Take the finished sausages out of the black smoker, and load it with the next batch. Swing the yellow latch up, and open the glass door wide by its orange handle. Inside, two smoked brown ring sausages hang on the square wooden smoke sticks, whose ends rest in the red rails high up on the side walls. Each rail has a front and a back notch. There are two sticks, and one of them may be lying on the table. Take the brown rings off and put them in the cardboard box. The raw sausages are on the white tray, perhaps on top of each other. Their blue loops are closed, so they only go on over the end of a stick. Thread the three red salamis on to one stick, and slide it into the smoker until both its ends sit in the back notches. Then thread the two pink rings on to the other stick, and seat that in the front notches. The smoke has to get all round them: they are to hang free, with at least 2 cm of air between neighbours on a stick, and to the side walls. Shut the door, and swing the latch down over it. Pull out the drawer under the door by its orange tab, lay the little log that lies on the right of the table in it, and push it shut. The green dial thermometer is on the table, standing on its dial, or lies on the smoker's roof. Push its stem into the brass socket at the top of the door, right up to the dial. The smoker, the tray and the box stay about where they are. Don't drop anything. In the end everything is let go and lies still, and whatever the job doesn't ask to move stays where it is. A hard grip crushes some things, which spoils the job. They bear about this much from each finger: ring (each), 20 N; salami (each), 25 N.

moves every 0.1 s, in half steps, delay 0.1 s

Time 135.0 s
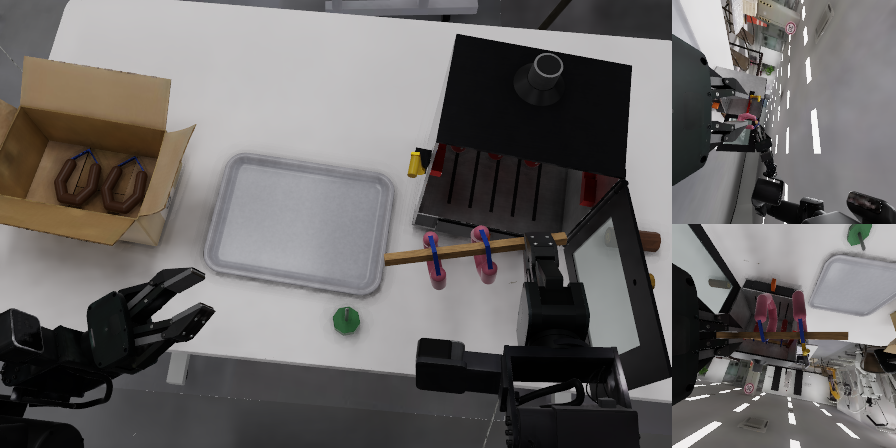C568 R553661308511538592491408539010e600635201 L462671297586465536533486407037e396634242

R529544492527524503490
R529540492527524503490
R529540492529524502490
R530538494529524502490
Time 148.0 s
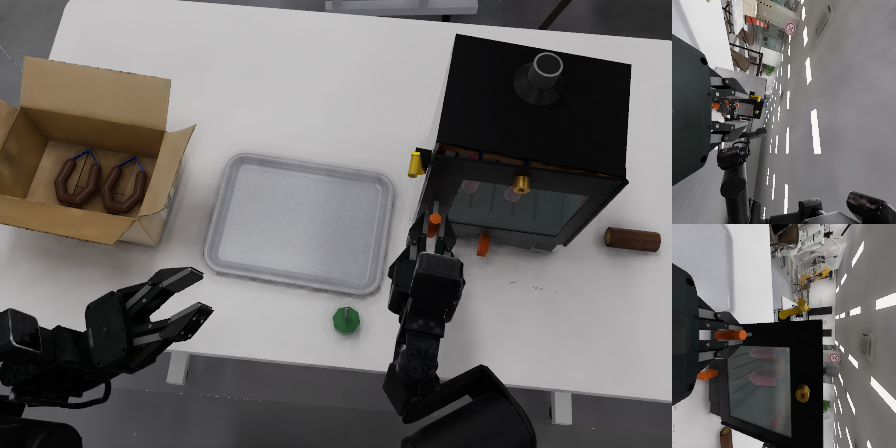C568 R530692328519527594598501480015e557652203 L462671298586465536533486407037e396634241

R501498510
R500498502500500500516
R500498502500500500516
R500498500500500498512
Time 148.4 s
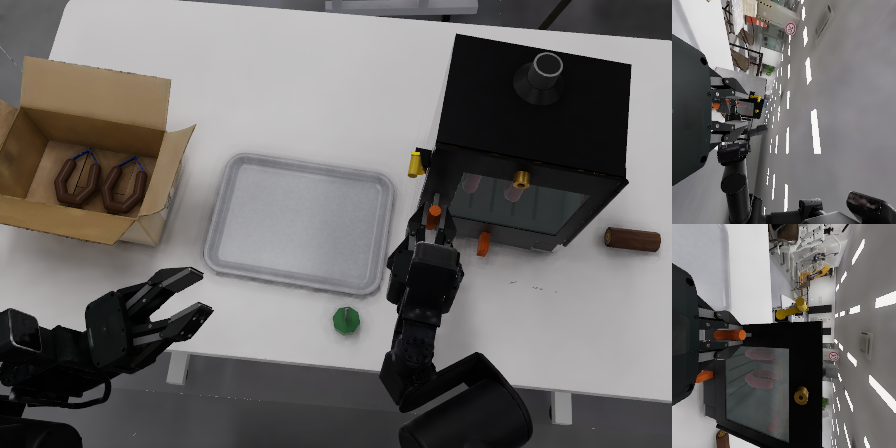C568 R530692330521526594598500478021e558652206 L462671298586465536533486407037e396634241

hold
hold
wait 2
R491488473500500504500
R483476448503500508500
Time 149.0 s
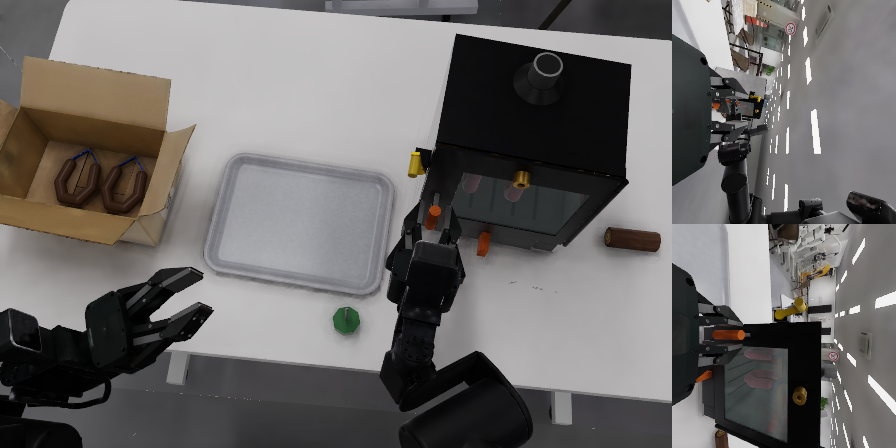C568 R530691329521526594598500478028e558652205 L462671298586465536533486407037e396634241

R481478442501498510500
R480468468504498520500e530496480
R479454493508498531500e526496499
R478444505512496535500
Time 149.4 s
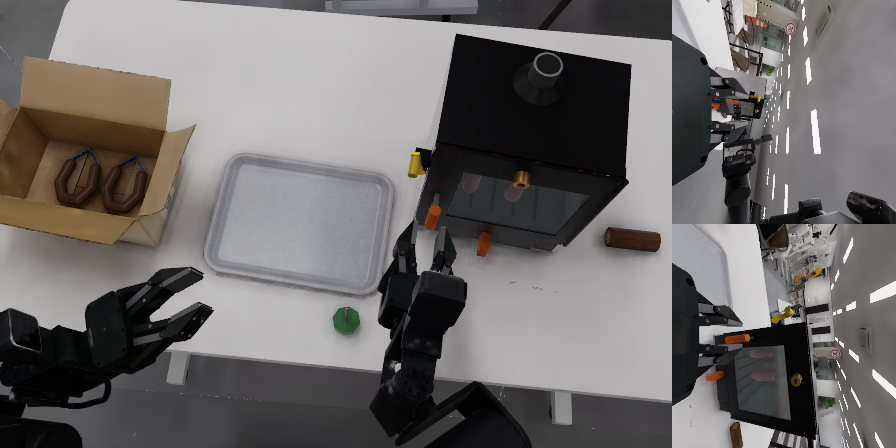C568 R526685321517526595597513479028e561652199 L462671298586465536533486407037e396634241

R478444505512498535500
R480450502510500535500
R478446505511498537500e507500505
R480446504509498537500e513498510
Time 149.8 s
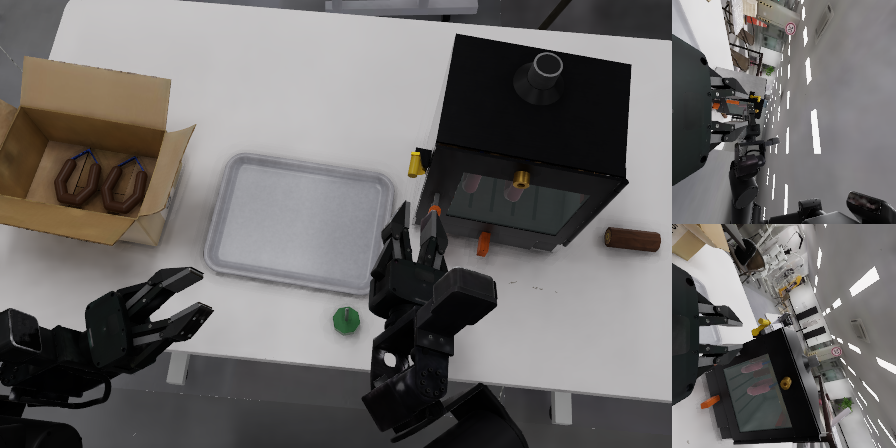C568 R521674322509521597590540483028e562652198 L462671298586465536533486407037e396634241

R481444506510498533500
R486466504508498519500
R496490500
hold
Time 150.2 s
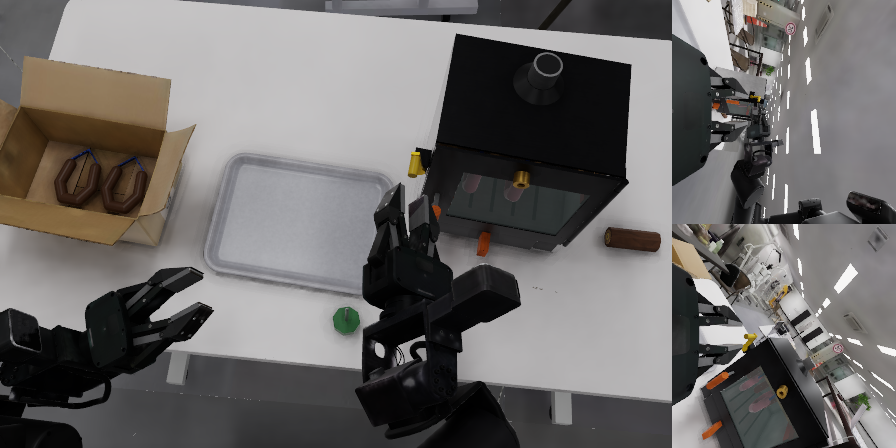C568 R518665323504517598582556487028e562652199 L462671298586465536533486407037e396634241

hold
R507504527
R515506553498498500500
R517498556
R514494545e516494548
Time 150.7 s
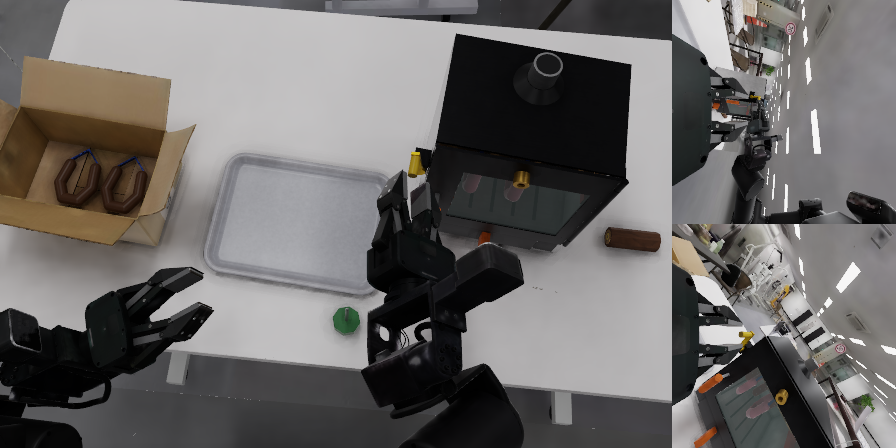C568 R520666329503518598581556487028e562652203 L462671298586465536533486407037e396634241

R517498522502500500486e528494531
R527496505502498498486
R530506494500500498491
R533516494
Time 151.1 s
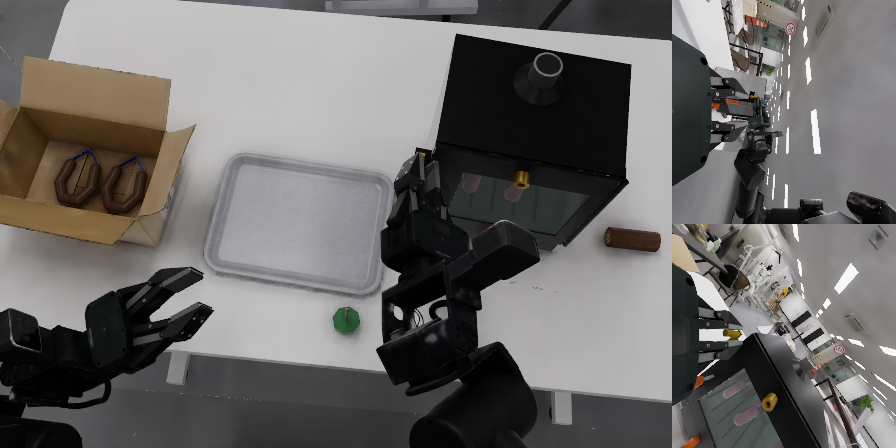C568 R524665333503517599581557488017e567651207 L462671298586465536533486407037e396634241

R529522492
R527524493e524494499
R522530495e520496501
R516530498
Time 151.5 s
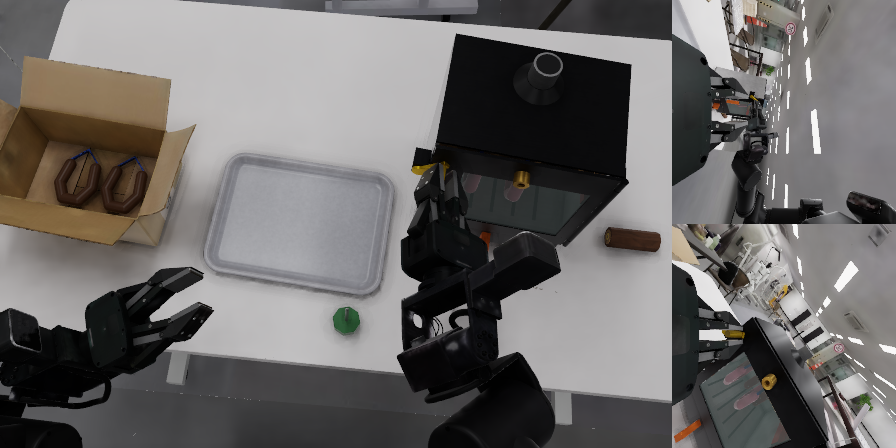C568 R529669331504517598581557487015e570650206 L462671298586465536533486407037e396634241

R508532499
R506534497
R502522498
R500510498
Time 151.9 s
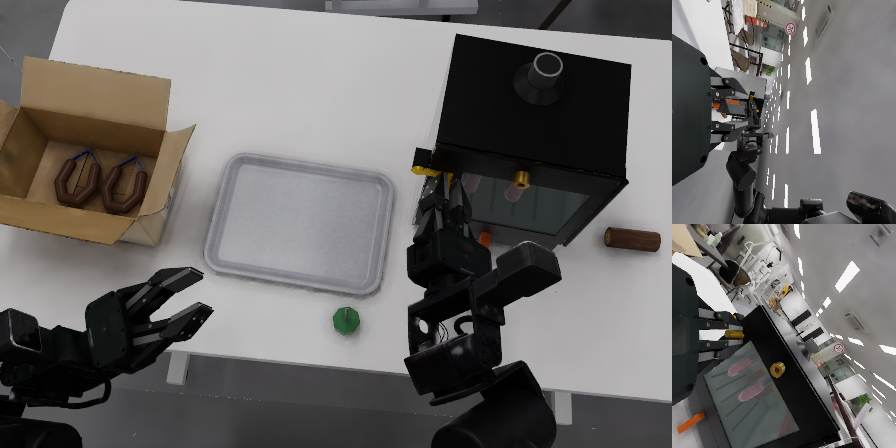C568 R531674331504517599582556487015e570650206 L462671298586465536533486407037e396634241

R500516470494500497509
R503524441489498491509
R503526441491498491506
R518546466484498484500
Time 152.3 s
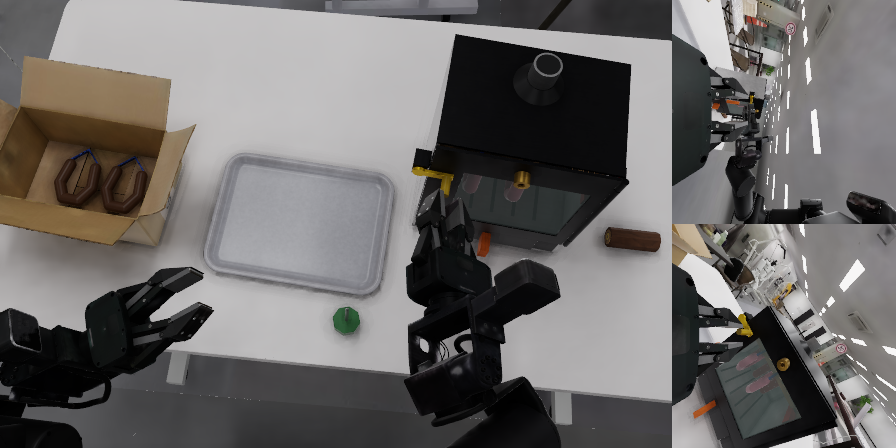C568 R531677325504520598584553486023e573649202 L462671298586465536533486407037e396634241

R528558484477496477500
R526536495486498484500
R524534497486498484505
R531554492479496476505
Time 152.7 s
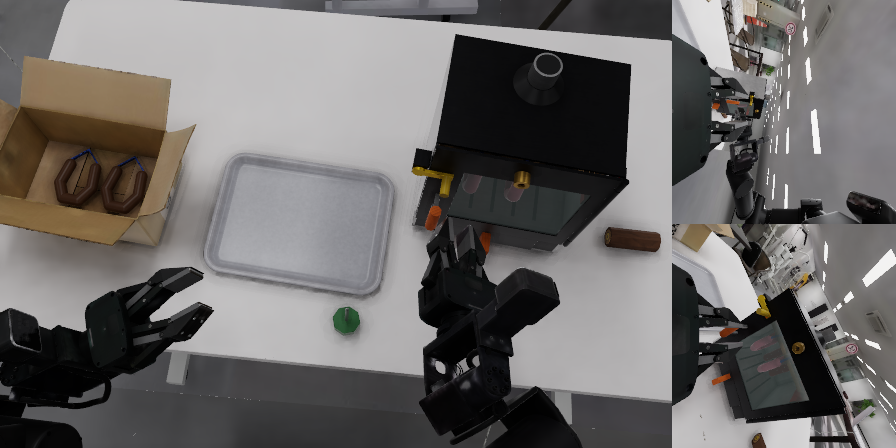C568 R535687321505532594590540481024e578648201 L462671298586465536533486407037e396634241

R526534497486498484500
R526538497484498484500
R531554492479496476500
R528538497486498482500
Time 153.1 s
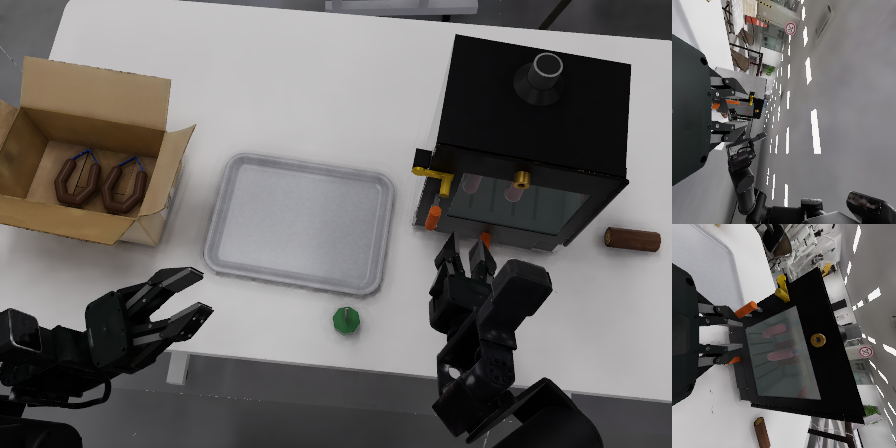C568 R540695320508542590594527479028e581647202 L462671298586465536533486407037e396634241

R526538497486498482500
R531554492479498476500
R528540495484498484500
R520530514491498491505
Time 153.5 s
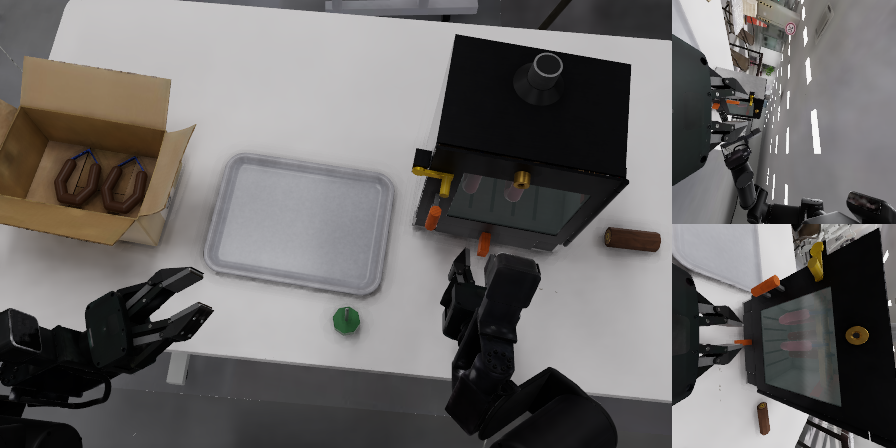C568 R546705318514553584597508479028e583645205 L462671298586465536533486407037e396634241

R519536524493498491505
R515534524493500493500
R508522517495500495500
R504514518
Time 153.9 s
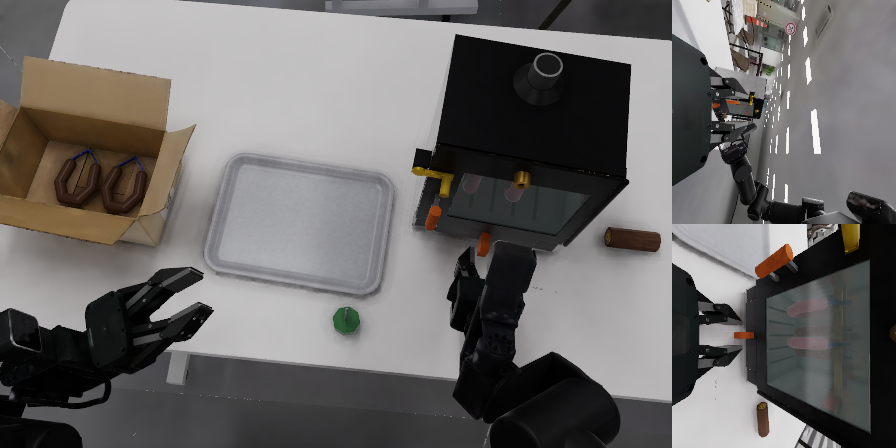C568 R550712321517557580598501479032e582646210 L462671298586465536533486407037e396634241

R502512520
R502510518e481506508
R502508516e483506506
R503512512
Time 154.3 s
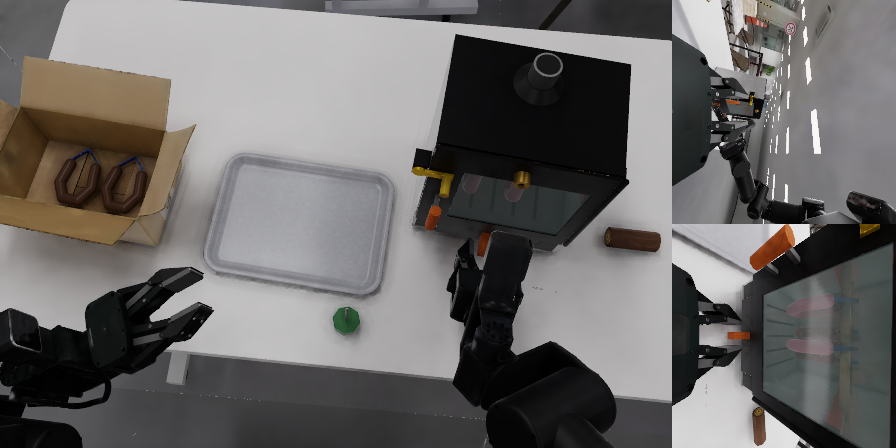C568 R550714325517557580598500480032e579646213 L462671298586465536533486407037e396634241

R503510512
R504504516
R504504514
R503502510
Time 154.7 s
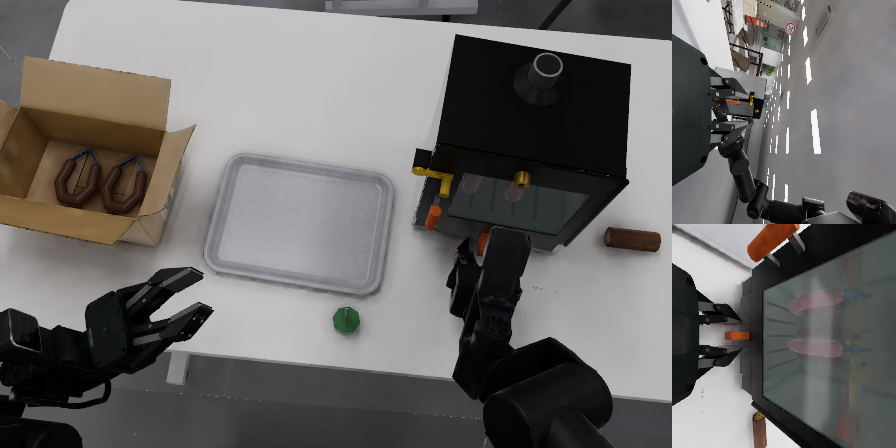C568 R551717327517558580598500479032e577647214 L462671298586465536533486407037e396634241

R500500504
hold
hold
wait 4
R502498502500500500487
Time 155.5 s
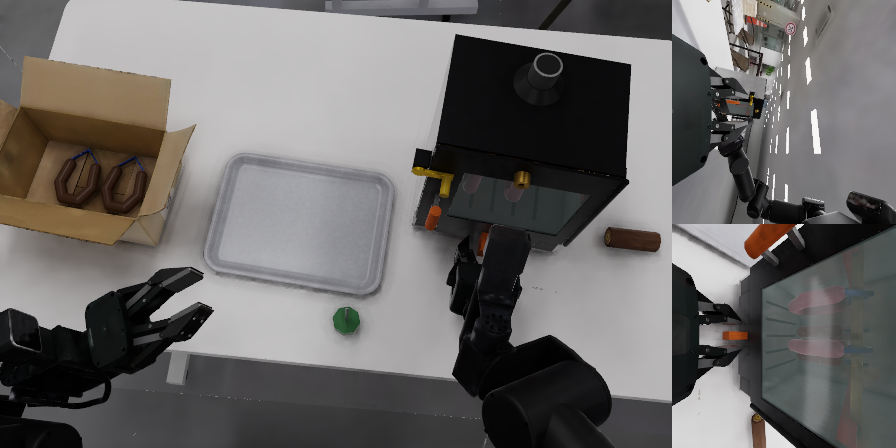C568 R551717327517558580598500479032e577647215 L462671298586465536533486407037e396634241

R502498502500500500487
R502500500500500500471
R500500500500500500477
R500500500500500500488
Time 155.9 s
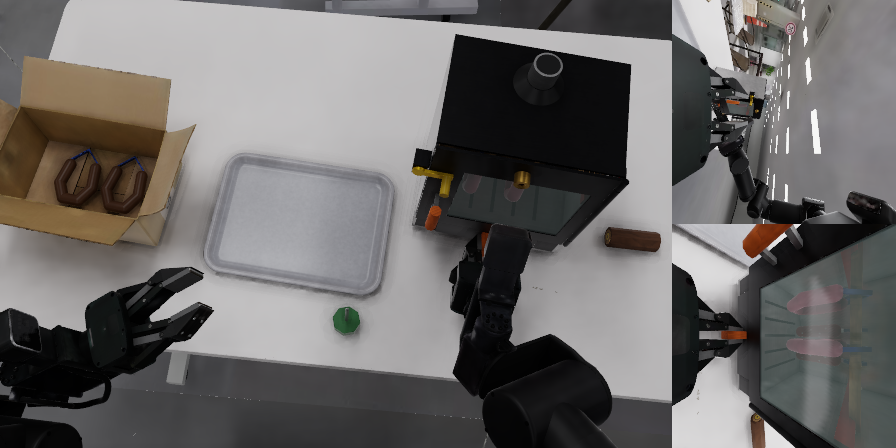C568 R551717328517557580598500479012e577647215 L462671298586465536533486407037e396634241

R500500500500500500488
R500500500500500500488
R498500482
R494500467
R489500447
R488500437
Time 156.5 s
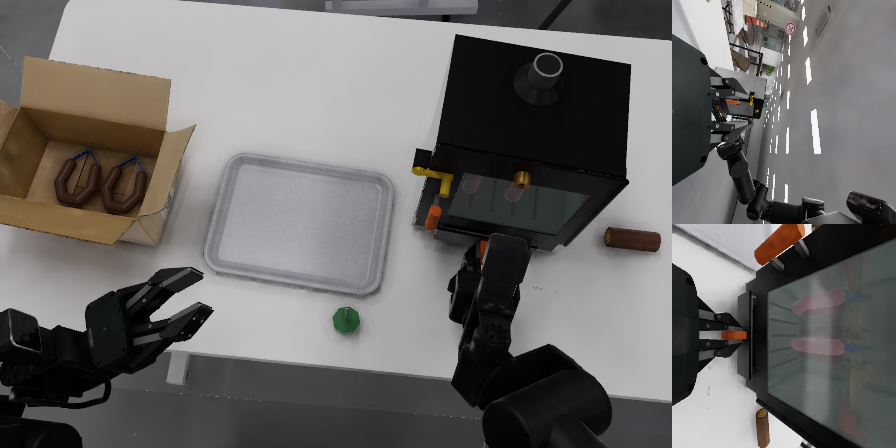C568 R550717323517557580598500479012e578647212 L462671298586465536533486407037e396634241

R485500431
R485500431
R489500443
R490500455
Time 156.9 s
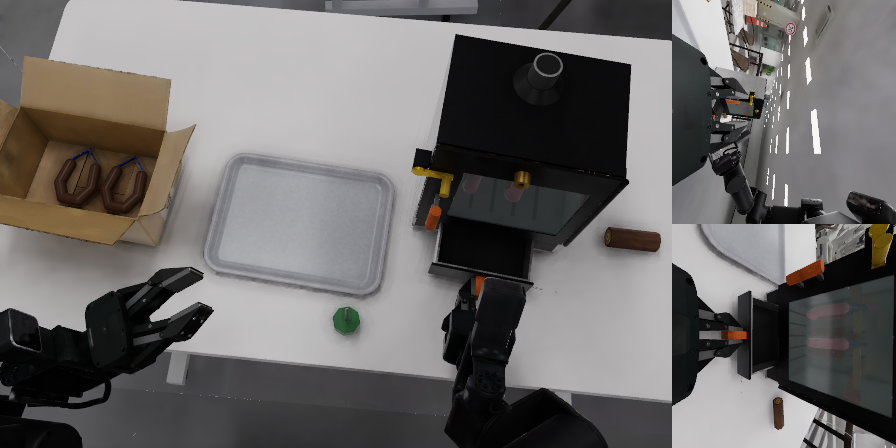C568 R548717310517558580598500479012e581647203 L462671298586465536533486407037e396634241

R495500474
R499500490
R500500498500500500518
R500500498500500500518
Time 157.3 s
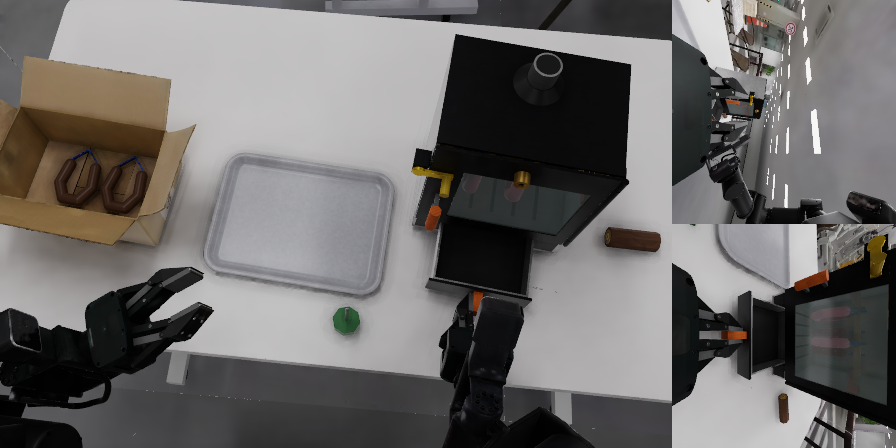C568 R547717306517557580598500479012e582646200 L462671298586465536533486407037e396634241

R500500498500500500515
hold
hold
hold
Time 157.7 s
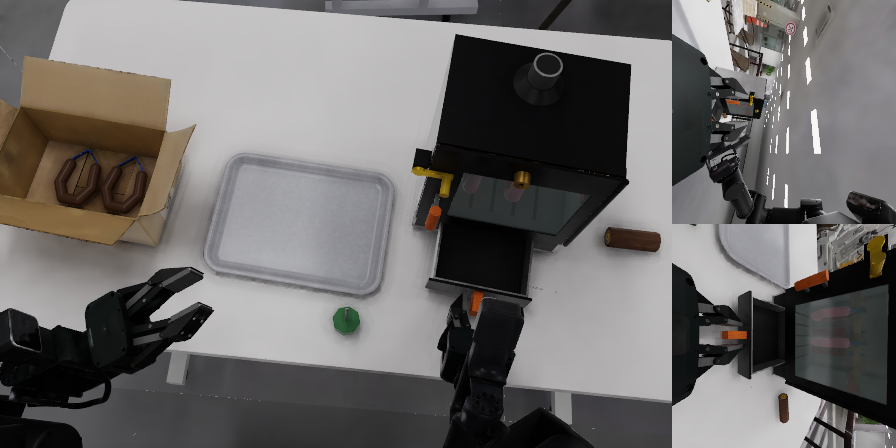C568 R547717306517557580598500479029e582646199 L462671298586465536533486407037e396634241

hold
R494464470500500500539
R491428441498500500539
R518450466492496503540e541476461
R551482504490494503532e539478487
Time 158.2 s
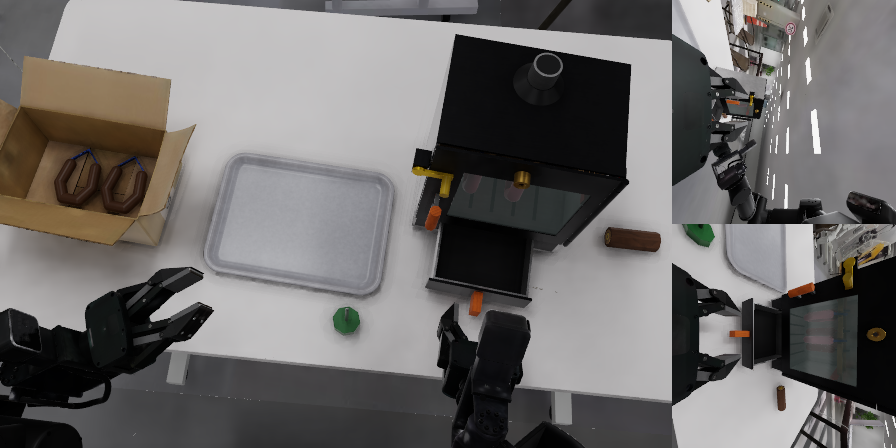C568 R546709300518558580598499478060e586644195 L462671298586465536533486407037e396634241

R579488522492500501520
R550490516496500499509
R547492520496498499500
R555496523492496503500
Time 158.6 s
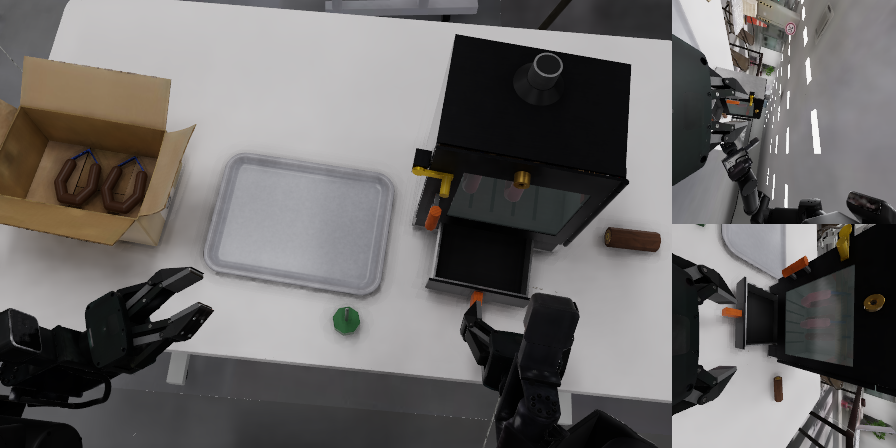C568 R557707301514564576598500481091e594639194 L462671298586465536533486407037e396634241

R577490533492498499500
R553494522
R551492522496500500500
R559498521492498503500
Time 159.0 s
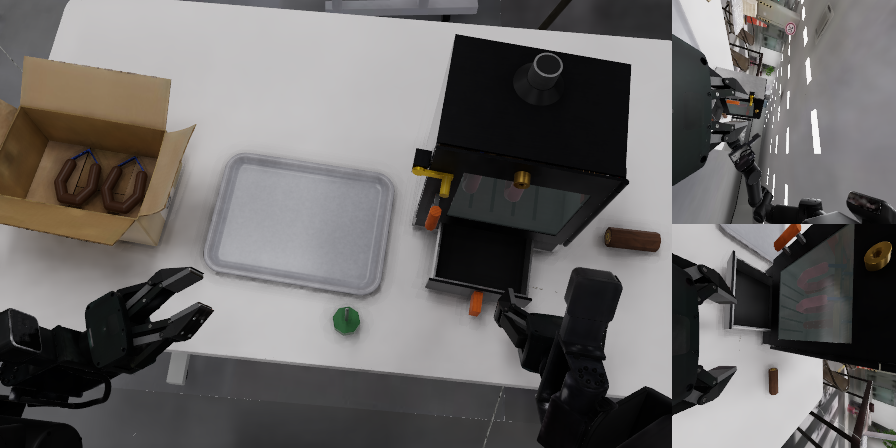C568 R567707305512568572599500483091e600635197 L462671298586465536533486407037e396634241

R578492531492500499500
R551494522
R551492522496498499500
R559498521492496501500
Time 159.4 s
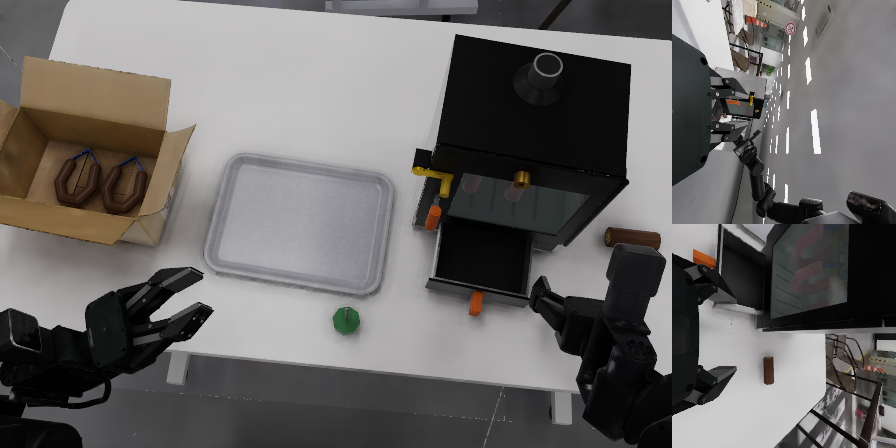C568 R578706309511572569599500485091e604631200 L462671298586465536533486407037e396634241

R580490530492500499500e515484520
R551492522e506494513
R549492522496500500500
R557498521492498503500
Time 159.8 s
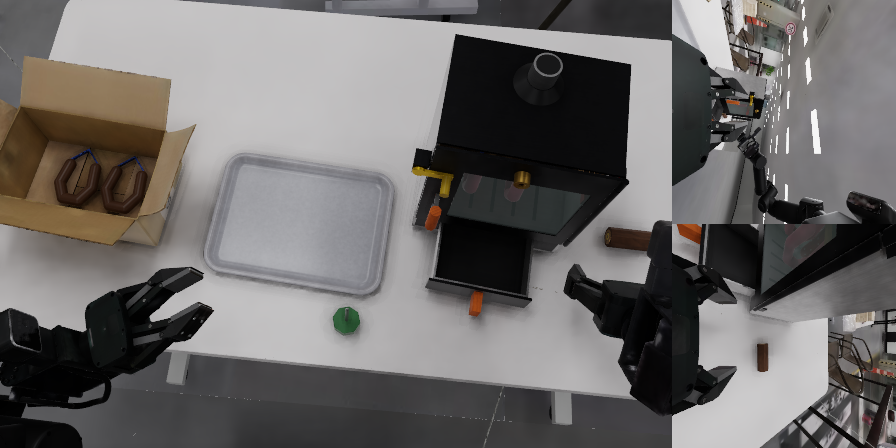C568 R590706313509575565599500486091e607628203 L462671298586465536533486407037e396634241

R570492528492500501500
R551492524
R535502524498500498500
R525516521496500500500
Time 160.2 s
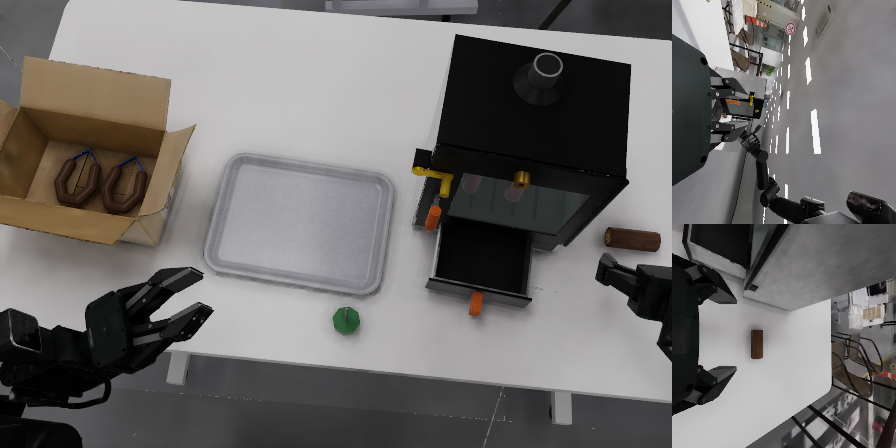C568 R600705317508578562599500487091e609626208 L462671298586465536533486407037e396634241

R515516520496500502500
R512512517
R508510513498498500500
R505510511
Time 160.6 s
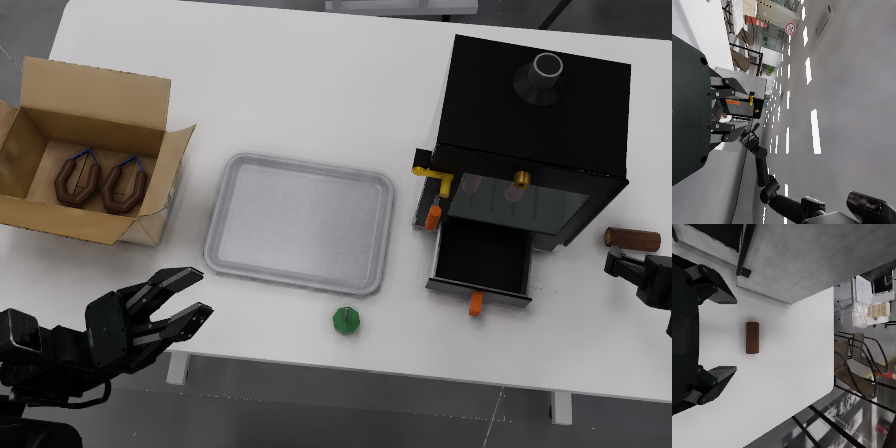C568 R604708320507580560599500488091e608627212 L462671298586465536533486407037e396634241

R508508513498500500500
R507508511
R505508511498500500500
R503506508
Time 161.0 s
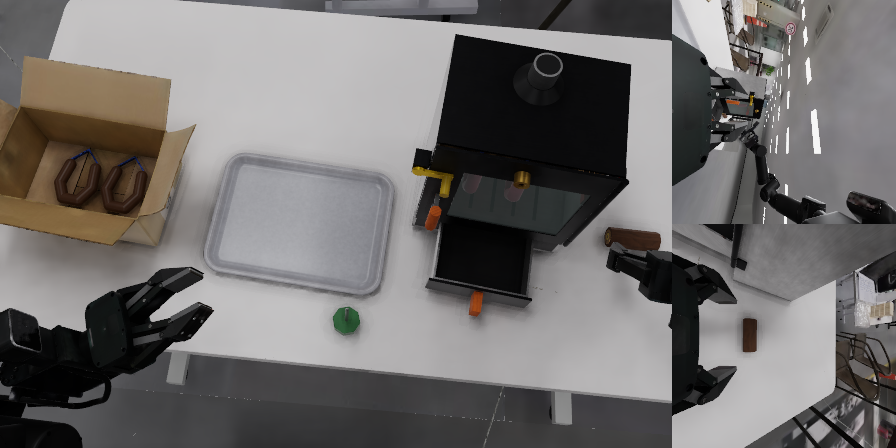C568 R605710322507580559599500488091e607627215 L462671298586465536533486407037e396634241

R500502504
hold
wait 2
R500524520
R503548538
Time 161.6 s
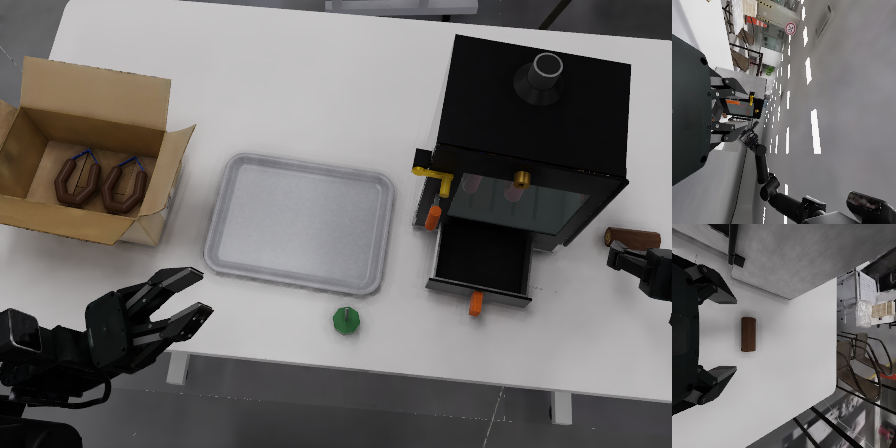C568 R606712324507581559599499488091e605627217 L462671298586465536533486407037e396634241

R499548538
R502540534
R504538532
R500522520500502500467
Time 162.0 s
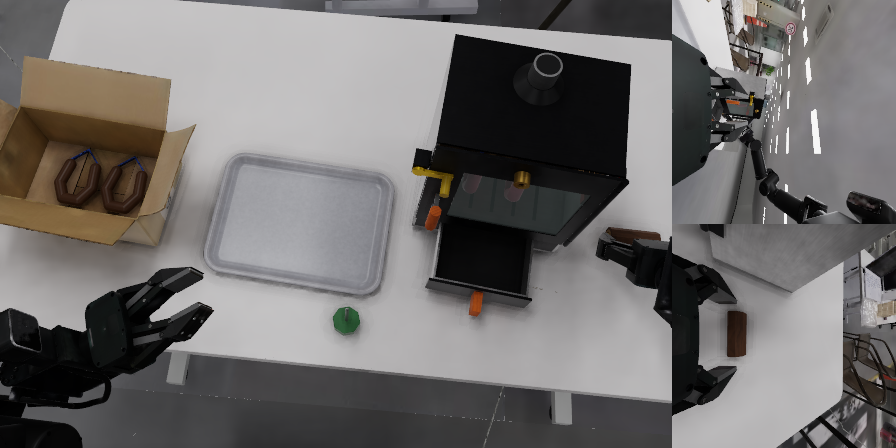C568 R607721330507581559599500489091e598631226 L462671298586465536533486407037e396634241

R499504508500502502467
R502498504500500500477
R502498498500500500488
R500496500500500500488
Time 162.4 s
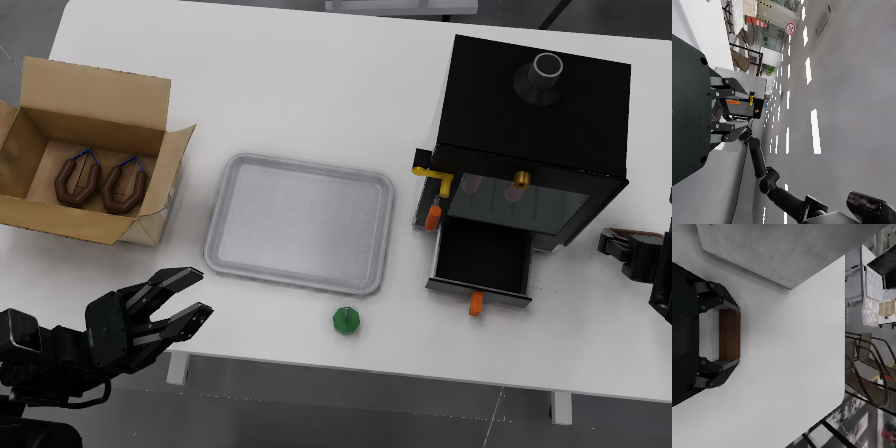C568 R607723332507581558599500488071e596631229 L462671298586465536533486407037e396634241

R502498498500500500488
R504452500
R502404500500502500490
R485410490504502500490
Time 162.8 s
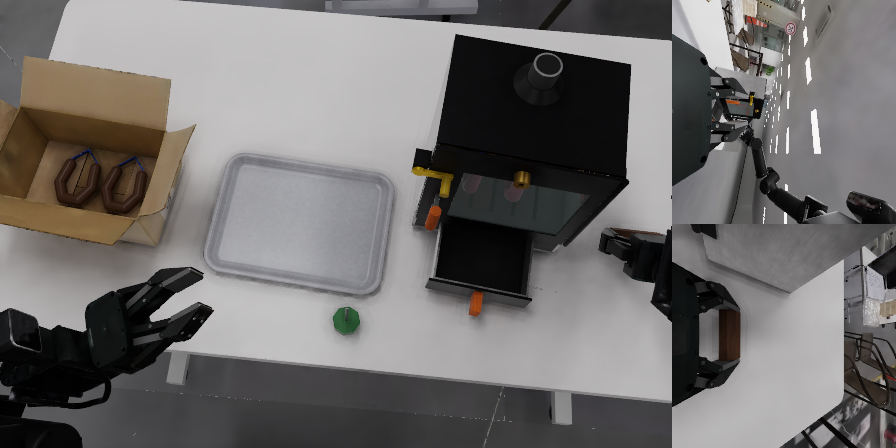C568 R606717331507582557599500488071e599630227 L462671298586465536533486407037e396634241

R462446472504502500490
R448472456500502502490
R448478456e503514447
R448486454502502500490e498518448
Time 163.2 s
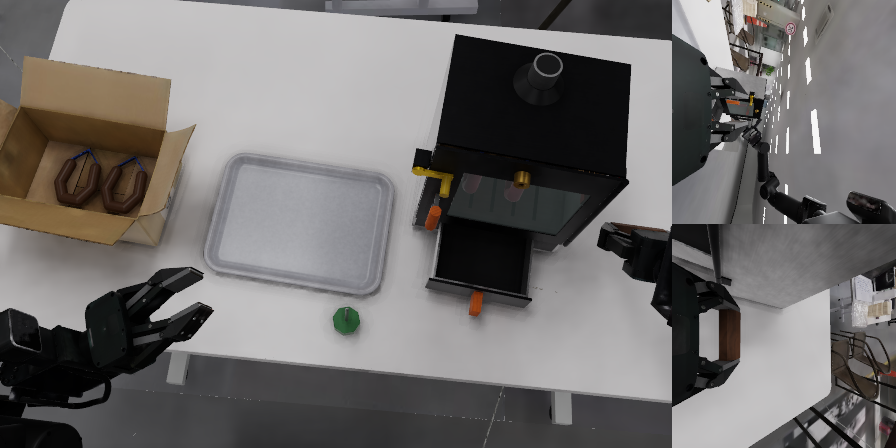C568 R599705326509580559599500486071e604628218 L462671298586465536533486407037e396634241

R442492453
R460494469
R464492472502502500490
R455488465
